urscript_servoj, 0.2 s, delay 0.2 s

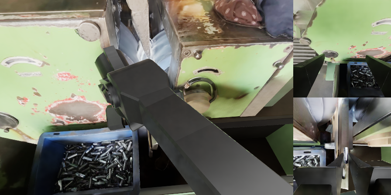R joints 25 109 93 -58 22 19, 408 -131 259, 40 -24 -89, 0 -97 26, 7. L joints 0 69 73 -43 1 0, 354 250 411, 78 -1 -63, -1 -100 1, 86. Camera 179 -101 640, 60 -5 -80, -8 -100 0
servoj([0.4355, 1.8975, 1.6194, -1.0083, 0.3926, 0.3285]) # right
rq_move(233) # right
servoj([0.0064, 1.2089, 1.2796, -0.7466, 0.0185, 0.0064]) # left
rq_move(0) # left

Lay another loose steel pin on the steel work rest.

servoj([0.4296, 1.8922, 1.5656, -0.9586, 0.3921, 0.3303]) # right
rq_move(255) # right
